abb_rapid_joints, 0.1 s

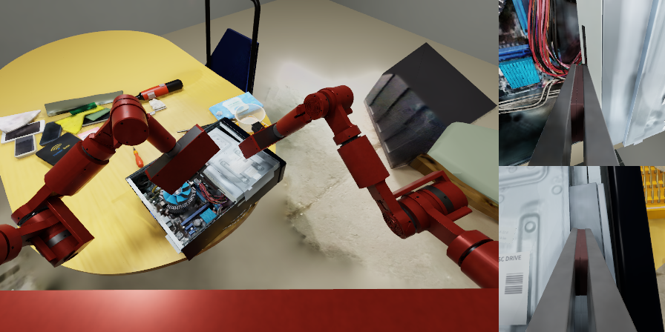R joints 155 -101 -115 -51 31 83 -7, 590 -7 100, 34 42 -84, 64 -76 -12, 0. L joints -127 -90 139 -97 -43 98 -101, 467 97 91, 1 -42 -91, 61 -72 34, 0. Torso joints 585. Base. Head 0 53. Camera 113 1 655, 60 -1 -80, 0 -100 1
T_ROB_R: MoveAbsJ [154.6,-101.3,-115.1,-51.3,31.3,83.0,-7.1], vmax, fine, tool0;
T_ROB_R: g_MoveTo 0.0;
T_ROB_L: MoveAbsJ [-126.9,-90.3,139.0,-97.3,-43.4,97.6,-101.3], vmax, fine, tool0;
T_ROB_L: g_MoveTo 0.0;
Set_torso [584.7];
Set_base [0.0,0.0,0.0];
Set_head [0.0,53.0];

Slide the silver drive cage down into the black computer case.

T_ROB_R: MoveAbsJ [154.3,-101.6,-115.1,-51.4,31.3,82.9,-7.0], vmax, fine, tool0;
T_ROB_L: MoveAbsJ [-126.6,-90.3,139.1,-97.2,-42.8,96.6,-100.7], vmax, fine, tool0;
Set_head [0.0,52.9];
